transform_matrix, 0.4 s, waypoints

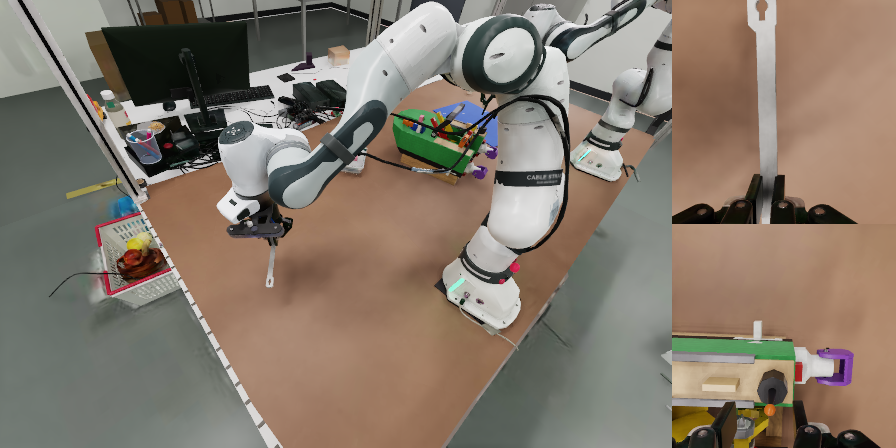R 355 -52 234, 1 1 -100, -96 -28 -2, 44. L 423 934 110, -1 -10 -99, 63 77 -9, 11. Camera -50 1170 752, 47 -48 -74, -66 -75 7
right matrix: 0.283 -0.959 0.015 0.355 -0.959 -0.282 0.005 -0.052 -0.001 -0.015 -1.000 0.234; gripper: 0.044
left matrix: -0.775 0.631 -0.013 0.423 0.629 0.770 -0.102 0.934 -0.054 -0.087 -0.995 0.110; gripper: 0.011

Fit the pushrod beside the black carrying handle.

right matrix: 0.394 -0.919 -0.001 0.351 -0.919 -0.394 0.001 -0.051 -0.001 0.001 -1.000 0.249
left matrix: -0.641 0.768 -0.020 0.460 0.761 0.632 -0.146 0.901 -0.099 -0.109 -0.989 0.140; gripper: 0.000
